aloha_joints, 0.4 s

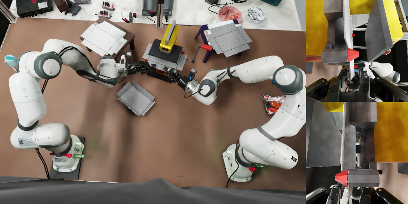R joints -25 52 57 -131 147 125 -118, 486 -51 170, 55 83 0, 0 0 -100, 35. L joints 8 46 -39 -116 -109 123 79, 504 25 171, 13 -99 3, -4 2 100, 36. Camera -145 14 1286, 35 0 -94, 5 -100 2
[0.141, 0.801, -0.689, -2.026, -1.900, 2.153, 1.384, 0.40, -0.432, 0.905, 1.000, -2.293, 2.557, 2.188, -2.064, 0.40]

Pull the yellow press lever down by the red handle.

[0.142, 0.796, -0.694, -2.030, -1.899, 2.162, 1.381, 0.40, -0.437, 0.896, 1.008, -2.302, 2.561, 2.197, -2.065, 0.40]
